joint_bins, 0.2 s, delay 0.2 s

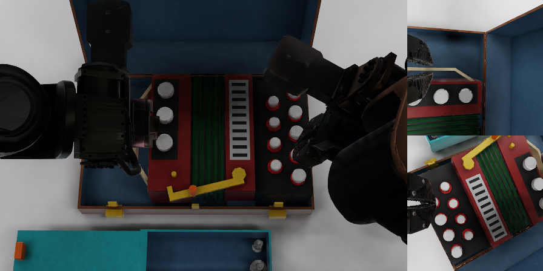R joints -37 -29 50 -112 36 81 83, 440 -116 86, 13 27 -95, 92 -40 1, 0. L joints -80 42 -100 -105 139 16 68, 461 115 84, 31 1 -95, 3 -100 0, 12. Camera 159 0 861, 36 2 -93, 3 -100 -1

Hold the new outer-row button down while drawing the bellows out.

134 132 123 131 141 122 135 0 129 127 127 130 127 128 127 32
